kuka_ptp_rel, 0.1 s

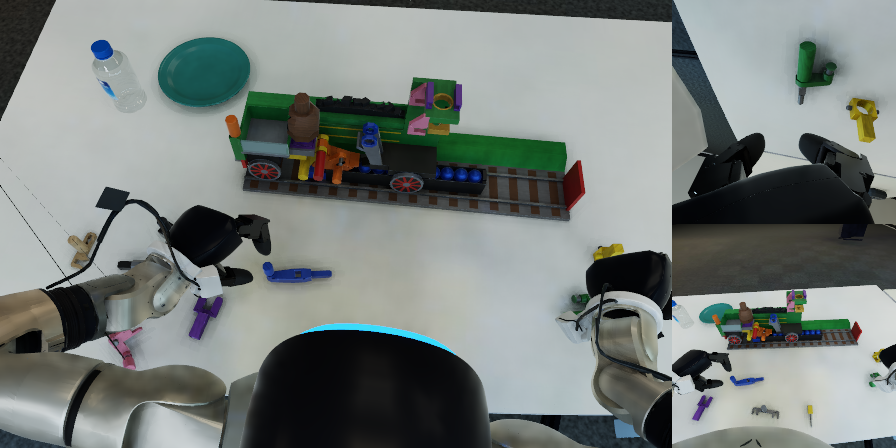R joints -18 -103 67 -36 -48 50 15, 229 -350 91, 2 -63 -78, 97 22 -15, 34, tips -16 58 133, -16 99 130, -51 38 63. L joints -25 93 -73 -30 -6 2 38, 228 156 78, 8 -46 -88, 85 -44 30, 29, tips 5 61 127, 6 97 133, 43 37 57. Camera -4 10 699, 44 6 -90, 14 -99 0

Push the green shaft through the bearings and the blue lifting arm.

R: GRIP(39.8)
L: PTP_REL {A1 0.06, A2 -0.06, A3 0.31, A4 -1.62, A5 -4.00, A6 2.73, A7 0.78}
L: GRIP(36.0)
